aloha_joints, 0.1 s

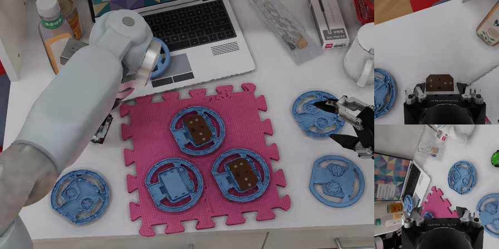R joints -5 18 -62 102 157 -3 12, 549 -246 128, 65 44 -62, -46 -43 -78, 74. L joints 1 -80 49 -36 -148 -8 -77, 658 155 9, 10 23 -97, 91 -41 0, 69. Camera 86 59 1007, 48 -6 -87, -13 -99 0
[0.013, -1.398, 0.851, -0.629, -2.578, -0.144, -1.347, 0.68, -0.091, 0.322, -1.074, 1.780, 2.737, -0.055, 0.216, 0.72]

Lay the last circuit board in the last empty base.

[0.018, -1.394, 0.851, -0.635, -2.577, -0.147, -1.346, 0.50, -0.101, 0.366, -1.015, 1.806, 2.747, 0.038, 0.365, 0.73]
